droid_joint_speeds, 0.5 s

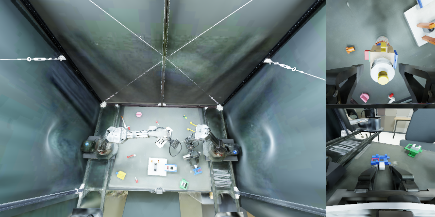R joints -15 36 50 -121 -76 2, -131 -288 12, -92 -28 -26, -29 96 1, 35. L joints 3 28 -35 3 97 36, 43 -7 220, 5 2 -100, -83 56 -3, 63. Camera -196 16 1252, 43 -2 -90, 1 -100 3

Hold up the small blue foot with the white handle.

[0.00, -0.03, 0.02, 0.00, -0.01, 0.01, 0.47, 0.00, 0.00, 0.00, 0.00, 0.00, 0.00, 0.00]
